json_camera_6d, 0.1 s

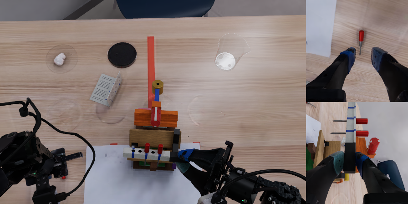R 54 112 627, -87 -35 35, 11 -82 -55, 15. L -229 167 741, 4 40 92, -96 26 -7, 22. Camera 814, 0 -33 -94
{"right": {"position": [0.054, 0.112, 0.627], "rotation": [-0.483, 0.442, -0.756, 0.113, -0.824, -0.555], "gripper": 0.015}, "left": {"position": [-0.229, 0.167, 0.741], "rotation": [0.271, 0.879, -0.392, -0.962, 0.265, -0.072], "gripper": 0.022}}

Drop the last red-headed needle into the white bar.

{"right": {"position": [0.053, 0.112, 0.627], "rotation": [-0.485, 0.442, -0.755, 0.113, -0.824, -0.555], "gripper": 0.000}, "left": {"position": [-0.227, 0.167, 0.747], "rotation": [0.264, 0.877, -0.401, -0.964, 0.246, -0.096], "gripper": 0.023}}
